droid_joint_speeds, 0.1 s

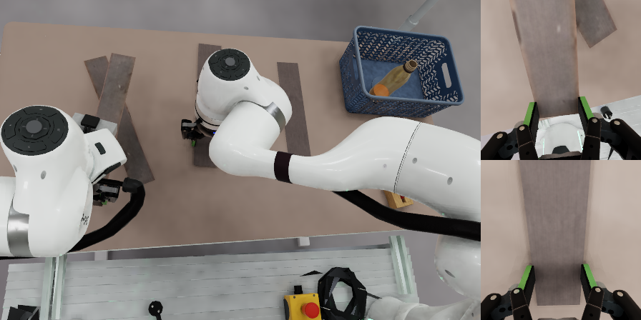R joints 33 36 18 -88 -11 121 59, 475 100 13, -1 -1 -100, -6 -100 1, 64. L joints 2 -40 -12 -161 -7 121 9, 316 356 104, 0 0 -100, -16 -99 0, 56. Camera 146 208 857, 31 -21 -93, -5 -98 20

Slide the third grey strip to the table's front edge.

[-0.11, -0.37, 0.06, -0.62, 0.04, 0.24, -0.17, 0.72, 0.00, 0.00, 0.00, 0.00, 0.00, 0.00, 0.00, 0.81]
